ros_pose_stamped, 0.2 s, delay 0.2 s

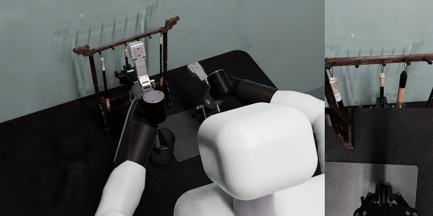R 580 -203 24, 37 3 -93, 9 -100 0, 17. L 688 25 240, 97 1 -26, 1 -100 0, 7. Camera -249 264 1179, 60 -23 -76, -36 -93 -1
right_pose: {position: {x: 0.5799, y: -0.2028, z: 0.0238}, orientation: {x: -0.981, y: -0.046, z: -0.187, w: 0.008}}
right_gripper: {position: 0.0168}
left_pose: {position: {x: 0.6882, y: 0.0252, z: 0.2400}, orientation: {x: -0.793, y: -0.004, z: -0.609, w: 0.004}}
left_gripper: {position: 0.0070}

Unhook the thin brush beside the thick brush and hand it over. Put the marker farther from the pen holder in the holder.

right_pose: {position: {x: 0.5777, y: -0.2077, z: 0.0808}, orientation: {x: -0.952, y: -0.031, z: -0.303, w: 0.009}}
right_gripper: {position: 0.0000}
left_pose: {position: {x: 0.6814, y: 0.0236, z: 0.2462}, orientation: {x: -0.793, y: -0.005, z: -0.609, w: 0.001}}
left_gripper: {position: 0.0000}
